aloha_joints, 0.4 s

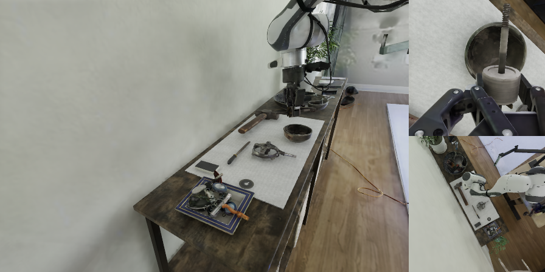R joints -20 41 -21 -90 18 116 -82, 517 -380 107, -14 15 -98, -55 81 21, 44. Camera 384 427 408, 50 -74 -45, -84 -53 -7
[-0.343, 0.723, -0.373, -1.569, 0.317, 2.028, -1.431, 0.50]

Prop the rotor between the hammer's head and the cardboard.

[-0.314, 0.789, -0.376, -1.484, 0.160, 2.115, -1.653, 0.03]
